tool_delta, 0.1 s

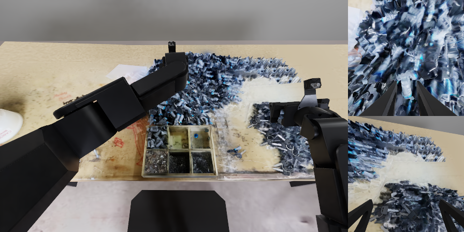R 377 427 291, 12 56 82, 98 -18 -2, 99. L -5 472 446, -5 89 46, 100 0 9, 29. Base. Camera 567, 0 87 50, 100 0 0

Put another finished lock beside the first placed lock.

R500500500500500500500 L500500500500500500471 B500500500
